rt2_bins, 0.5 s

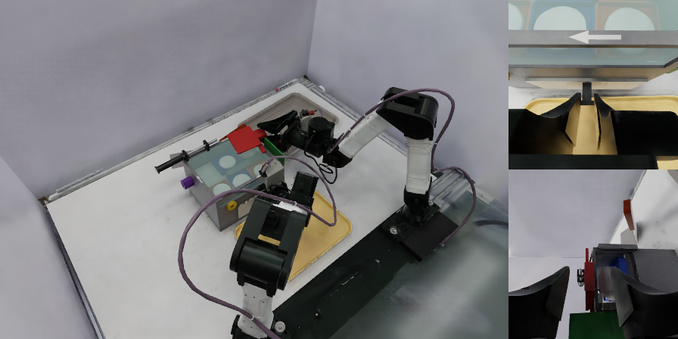R 456 -87 168, 97 24 -6, -4 -11 -99, 58. L 293 37 80, 88 -2 -47, -2 -100 0, 20. Camera -154 415 903, 52 -39 -76, -61 -80 0

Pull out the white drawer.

0 128 127 127 128 128 128 90 111 134 127 129 127 132 255
